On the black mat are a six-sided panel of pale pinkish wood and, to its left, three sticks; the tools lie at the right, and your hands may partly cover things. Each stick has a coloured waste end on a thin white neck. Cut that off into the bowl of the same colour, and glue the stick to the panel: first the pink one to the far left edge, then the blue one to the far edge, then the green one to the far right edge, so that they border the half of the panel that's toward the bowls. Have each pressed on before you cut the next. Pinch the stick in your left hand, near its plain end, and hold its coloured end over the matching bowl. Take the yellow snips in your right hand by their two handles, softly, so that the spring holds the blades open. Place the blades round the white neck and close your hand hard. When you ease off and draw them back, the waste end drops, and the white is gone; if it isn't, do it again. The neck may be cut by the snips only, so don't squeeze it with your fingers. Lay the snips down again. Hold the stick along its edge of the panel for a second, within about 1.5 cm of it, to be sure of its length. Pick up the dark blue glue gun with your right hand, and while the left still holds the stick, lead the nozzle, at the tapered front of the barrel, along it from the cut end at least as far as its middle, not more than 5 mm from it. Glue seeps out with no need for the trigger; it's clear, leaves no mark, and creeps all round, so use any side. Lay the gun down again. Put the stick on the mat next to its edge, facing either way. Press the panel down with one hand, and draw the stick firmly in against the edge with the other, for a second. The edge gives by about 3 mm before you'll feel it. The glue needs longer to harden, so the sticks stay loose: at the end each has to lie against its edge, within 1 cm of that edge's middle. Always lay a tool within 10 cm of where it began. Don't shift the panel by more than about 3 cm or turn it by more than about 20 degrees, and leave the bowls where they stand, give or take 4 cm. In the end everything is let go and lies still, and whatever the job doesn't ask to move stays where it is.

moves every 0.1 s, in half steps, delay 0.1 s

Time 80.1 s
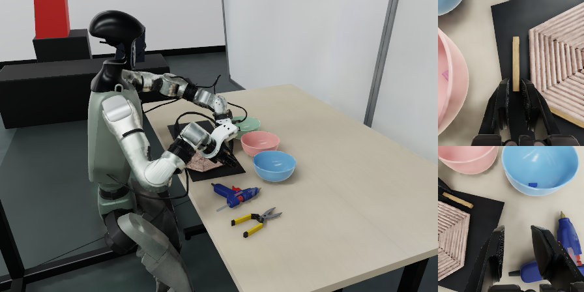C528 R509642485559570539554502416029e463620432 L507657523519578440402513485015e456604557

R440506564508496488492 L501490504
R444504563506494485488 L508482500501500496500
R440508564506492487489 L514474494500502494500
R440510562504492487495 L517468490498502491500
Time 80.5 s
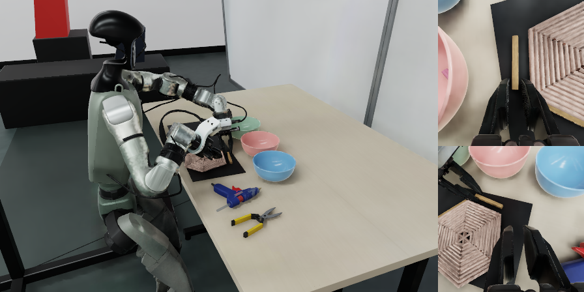C528 R501642495563564545556503417013e460626437 L507657523519578441402512485015e455604557

R438516561499492496494 L523476484498500487494
R441520558493492504494 L525482478498500485494
R445522553491490510500 L528486477499500483500
R453522539489492509500 L523488480498502485500
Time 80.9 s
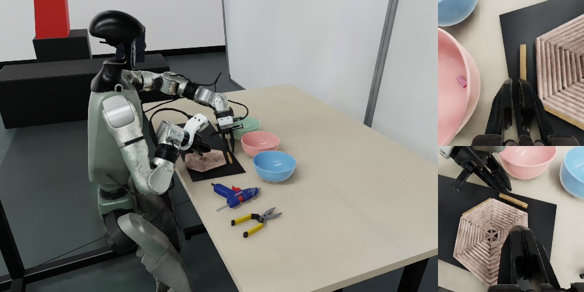C528 R492643506564560548559501419000e458633446 L510654521524577441403518485008e456603556

R460528530491492510500 L518492482498502487493
R468528524493494508500 L515494486497502489493
R473528521494496507500 L512500487498500491500
R476524518496496505500 L512500489498500493500
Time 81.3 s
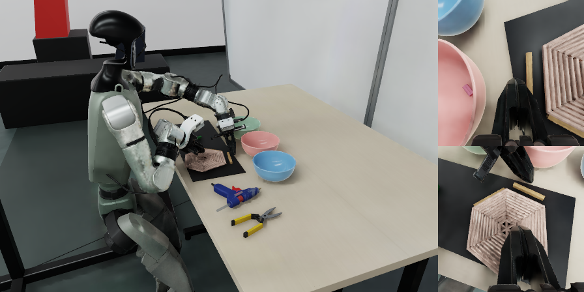C528 R487647511560565546561500421000e458634451 L512655519527576441404523485000e457604555

R477520514497496503500 L509500490498500493500
R480518513 L509498492
R479518515501496504500 L507498492
R480520513501496504500 L506500493
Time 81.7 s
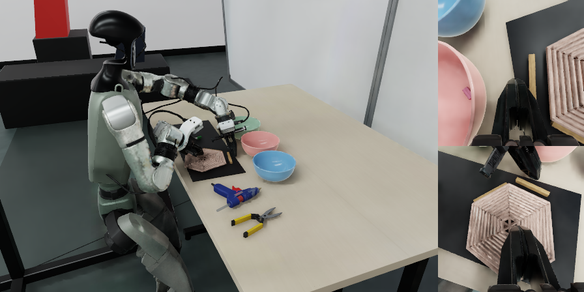C528 R486650512560567544561498421000e457635453 L513656518529575441404525485000e457605554

R480520511501496504500 L504500495
R482514511501496504500 L504498495
R483508510503496505500 L504494495
R483504510503496505500 L504494495
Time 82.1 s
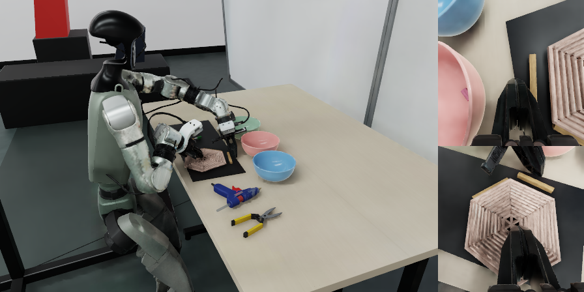C528 R486652512560567544561498420000e456635453 L513656518530575441405525484000e457605554

R483504510503494503500 L504494495
R483502510 L504494495
R483502510 L504494495
R488502507 L503496497
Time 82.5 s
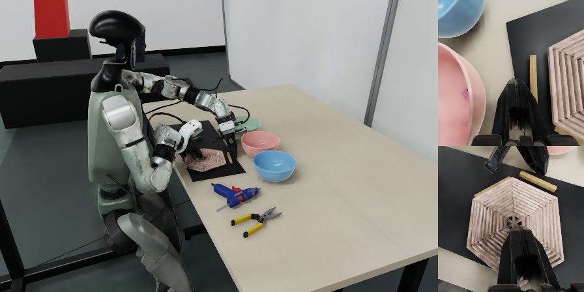C528 R485652513559567545561499421000e456636452 L513656517530575440405526485000e457606554

R493500504
R495500503
R498500501
hold
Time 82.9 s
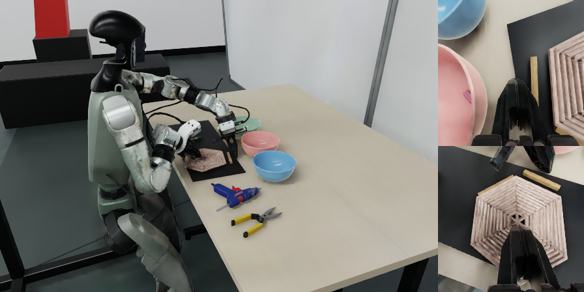C528 R484653513558567546562499422000e455636452 L514656517530574440405526485000e457606554

hold
hold
hold
R499506502 L496504499
R498510501 L495510496
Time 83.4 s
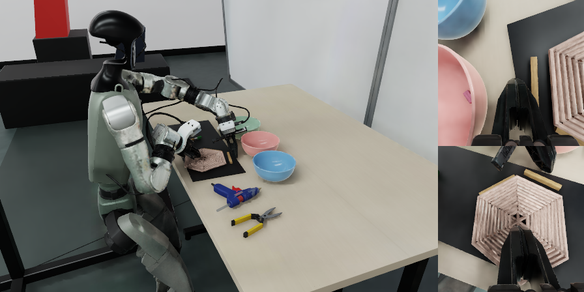C528 R484653513558567546563500422000e455636452 L514656517530574440405526485000e457606554

R498516501 L490512497
R498518501 L487516500
R500516500 L482514499
R500514500 L480514503
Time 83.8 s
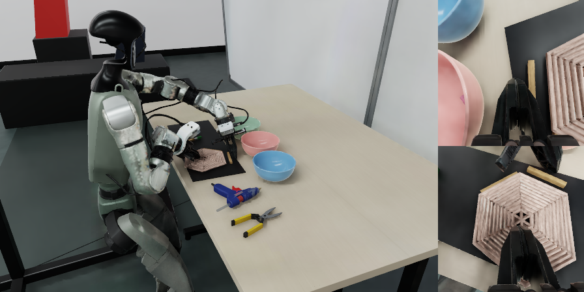C528 R483655514558567547563501422000e454636452 L513657516531573439405527485000e457606554

R499516498 L478510504
R497520495 L479510502
R494526492 L479510502
R493532488493500502500 L477510502
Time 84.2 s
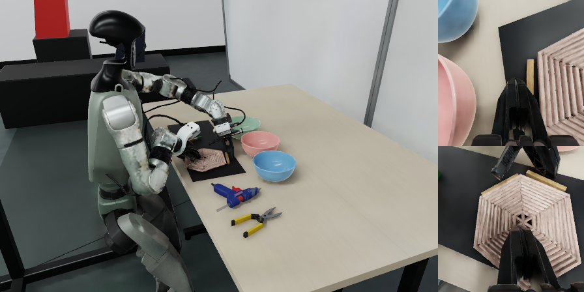C528 R483655515559565548562502422000e454636452 L511657516531573440405528485000e455606556

R493530488491500504500 L477510502
R491526487491498504500 L477514502
R491526487491498504500 L477516500
R493526488491498504500 L475520499
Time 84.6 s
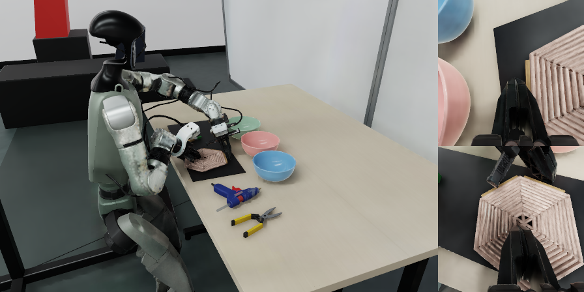C528 R484655515560563549561503421000e453636451 L508657515533573440406529484000e454605559

R491526487488498505500 L477520500502502507500
R492526485488498505500 L474524497502504509500
R494526486488498505500 L470528495502504509500
R494524486488498505500 L472528496502504509500
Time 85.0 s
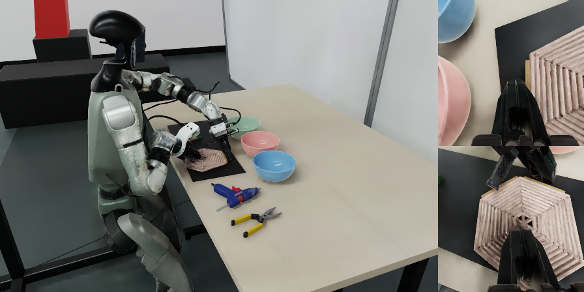C528 R484655515560563549561503421000e453636451 L508657515535572440407531482000e453605559

R494526486488498505500 L472528496501504511500
R492526485488498505500 L472528496502504513500
R492526485488498505500 L472528496502504513500
R492526485488498505500 L472528496502504513500
R492526485488498505500 L472528496502504513500
R492526485488498505500 L472528496500504513500
R492526485488498505500 L472528496502504513500
R491526487488498505500 L474524497501504511500
R492526485488498505500 L474524497501504511500
R492526485488498505500 L474524495501504511500
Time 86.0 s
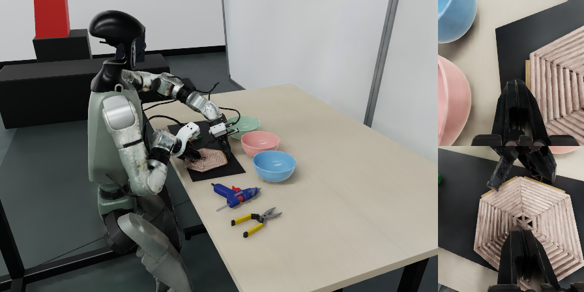C528 R484655515560563549561503421000e453636451 L508657515537572441407532482000e453605560

R492526485488498505500 L474524497501504511500
R492526485488498505500 L474524497501504511500
R492526485488498505500 L474524497501504511500
R492526485488498505500 L474524497501506511500
R492526485488498505500 L474524497500506513500
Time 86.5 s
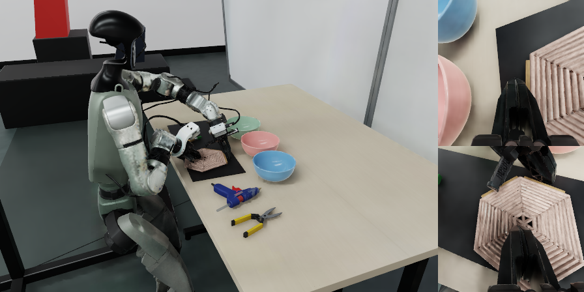C528 R484655515560563549561503421000e453636451 L508657515537572441407533482000e453605560

R492526485488498505500 L474524497500506513500
R492526485488498505500 L474524497500504513500
R492526485488498505500 L474524497501504511500
R492526485488498505500 L474524497501504511500
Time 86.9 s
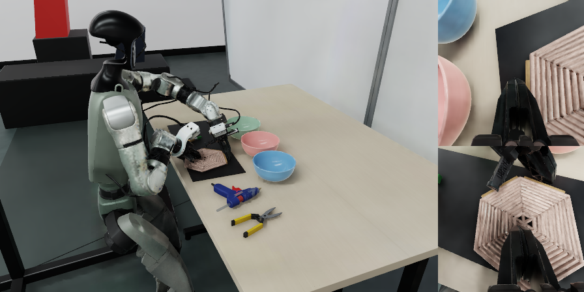C528 R484655515560563549561503421000e453636451 L508657515537571440407533482000e453605560

R492526485488498505500 L474524497501504511500
R492528485488498505500 L474524497500504513500
R492528485488498505500 L472524496500504513500
R492528485488498505500 L472524496500504513500
R492528485488498505500 L472526496501504511500
R492528483488498505500 L472526496503504511500
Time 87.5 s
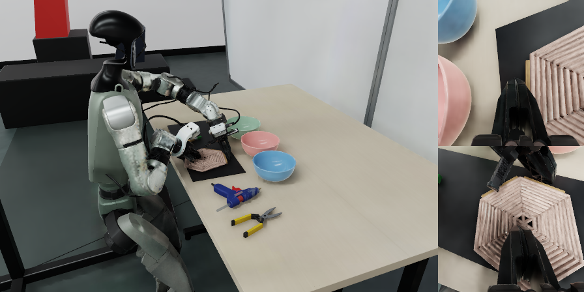C528 R484655515560563549561503421000e453636451 L508657515537571440407533482000e453605560

R492528483488498505500 L472526496500504513500
R492528483488498505500 L472526496500506513500
R494526484489498503500 L472524496500506513500
R494526486489498503500 L472524496502506513500
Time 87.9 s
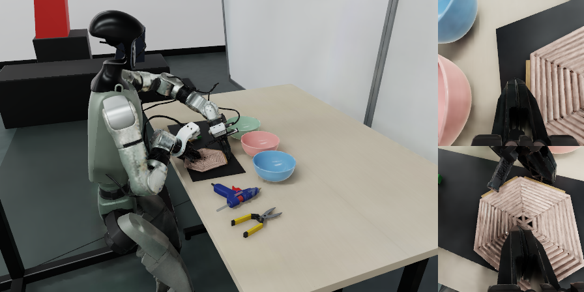C528 R484655515560563550561504421000e453636451 L508657515537571440408533481000e453605560

R492526485488498505500 L472526496502504513500
R490528485488498505500 L472526496502504513500
R492528485488498505500 L473524494500506513500
R494526486486498504500 L472524496500506513500
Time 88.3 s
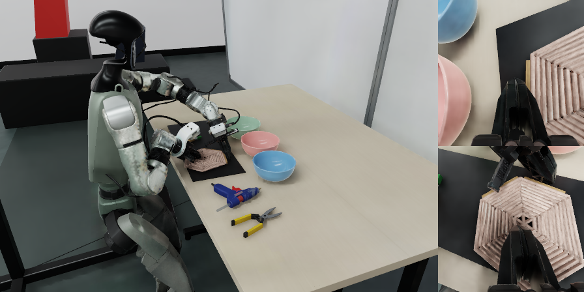C528 R484655515560562550561504421000e453636450 L508657515537571441407533481000e453605560

R492526485488498505500 L472526496500506513500
R492528483488498505500 L472526496500504513500
R492528485488498505500 L472524496502504513500
R492526485486498504500 L472526496502504513500
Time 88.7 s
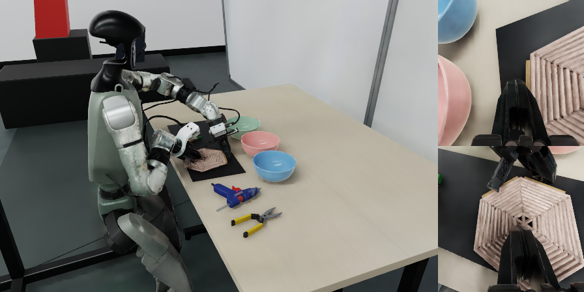C528 R484655515560562550561504421000e453636450 L508657515537571440407533482000e453605560

R492526483486498504500 L472526496502506513500
R492528483486498504500 L472524496500506513500
R492528485488498505500 L472524496500506513500
R492528485488498505500 L472524496500504513500
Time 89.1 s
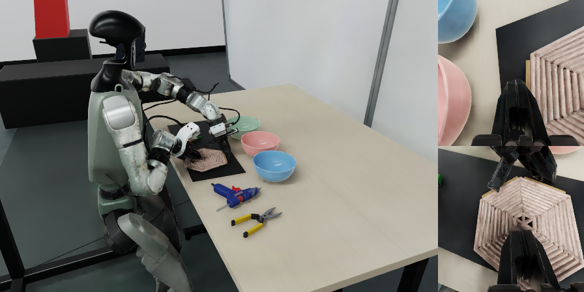C528 R484655515560562550561504421000e453636450 L508657515537571441407533482000e453605560

R492528483488498505500 L472524496500504513500
R492528483486500504500 L484516497500506513500
R492528483486500504500 L496508499500506513500
R492528483486498504500 L507502504503504511500
R492528485488498505500 L517496507502500509500
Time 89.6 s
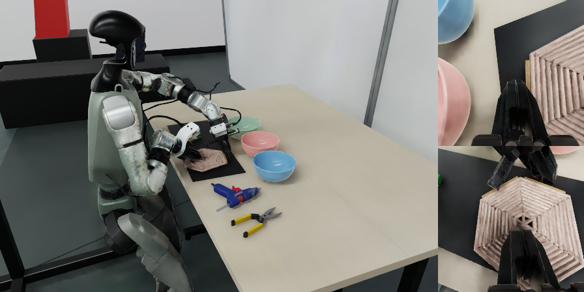C528 R484655515560562550561504421000e453636451 L508657515533573440406530485000e454605559

R495518490488498505500 L514490508497490503500
R497508495488498505500 L512482510492482500500
R498502499488498505500 L497468518487468494500
R501494502489500503500 L488456519481460492500
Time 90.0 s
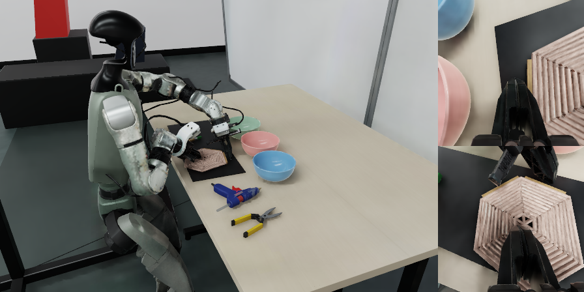C528 R484655515560563549562503422000e453636451 L509657515531574441405526483000e455605558

R504488493491500504500 L475454522479456492500
R508480486 L466460515479456492500
R521472458498502499500 L466466517484460491500
R529470437501504498500 L468472516486462492500
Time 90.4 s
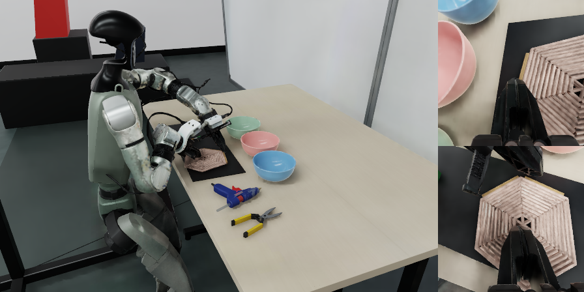C528 R484653515557567547563501422000e455636453 L503651521550567445415526455000e445602567

R530472432 L477476514488470492500
R525476434502502499514 L476478518487470494514
R526480433502500499507 L475480522487468494507
R528484433 L475482522489468495500
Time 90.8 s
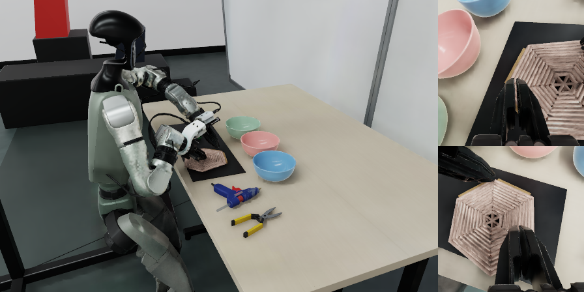C528 R488649504559567545561499421002e457633445 L499649523559563450424525440003e438601571

R530482434505502497509 L475484520489468495500
R530484432505502497512e472468440 L474482519489466495500e457502511
R532484432503504497508 L475484520489468495500
R539482430502504494515 L475482520492470493506
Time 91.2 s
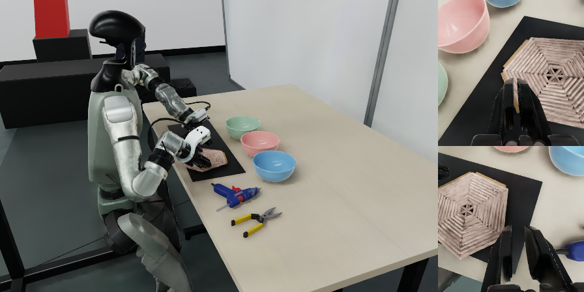C528 R492648492558567546561501421015e453627433 L493648526569560458437521425005e430601573

R539486424502502494514 L476484526492468493506
R538486426502504494508 L472488523491468495500
R543484423502506492515 L473488521490468497500
R544484421502506492514 L470490523490466497500
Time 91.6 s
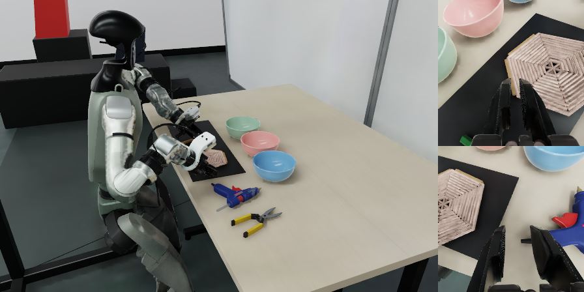C528 R496647481558567547561502421029e446620424 L488647530576557468451517414010e424601575

R544488421500506494508 L470492525492468500500
R544486421498504491515 L468494524492468500507
R545488417498504493515 L466496525491466502507
R541488418498506493509 L466500523493468502500
